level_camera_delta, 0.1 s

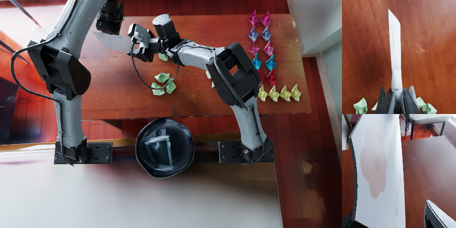R -134 742 402, -89 43 15, 17 0 99, 51. L -186 646 413, -20 98 5, 18 -1 98, 8. Camera 867, 3 98 18, 100 -3 0

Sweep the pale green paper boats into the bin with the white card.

R500500500500500500499 L498500495498500501492
